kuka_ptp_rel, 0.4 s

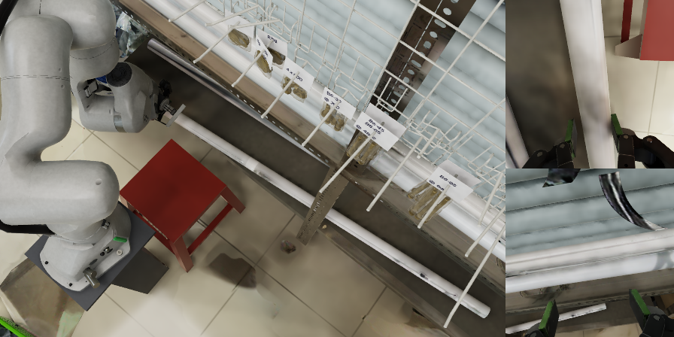R joints -7 -70 -43 -172 -12 157 -32, 348 -547 682, 83 0 -55, -1 -100 -2, 88. L joints 42 69 -6 -126 6 206 121, 399 561 43, 25 2 -97, -97 -8 -25, 46. Camera 58 -85 1443, 24 20 -95, 63 -78 0

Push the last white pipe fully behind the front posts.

R: GRIP(87.6)
L: PTP_REL {A1 3.19, A2 0.52, A3 -5.65, A4 -2.98, A5 3.01, A6 -1.75, A7 -1.12}
L: GRIP(8.2)
